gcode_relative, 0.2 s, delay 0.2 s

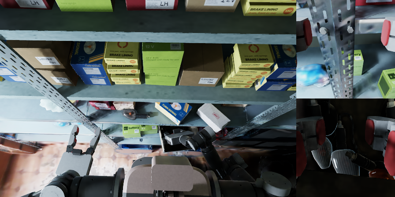R 342 -80 94, 34 14 -93, 22 -97 -6, 66. L 289 408 365, 95 -6 -30, -8 -100 -5, 106. Camera 44 54 1397, 39 3 -92, 3 -100 -1

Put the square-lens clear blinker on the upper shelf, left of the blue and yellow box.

T1 G91 G1 X-0.4 Y0.4 Z-1.6 A0.1 B0.2 C0.1 S59.4
